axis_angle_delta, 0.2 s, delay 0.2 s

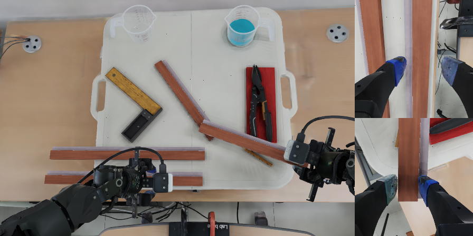R 252 -238 81, 22 35 -91, 93 -34 9, 24. L 204 119 35, 9 -35 -93, -100 1 -10, 44. Camera 134 -7 887, 27 7 -96, 1 -100 -7

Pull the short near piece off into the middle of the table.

right position: 3.0 3.9 -0.1; rotation: 0.03 -0.08 -1.00 7.8; gripper: 0.0
left position: 0.1 1.6 5.4; rotation: 0.55 -0.82 0.18 0.7; gripper: 4.4
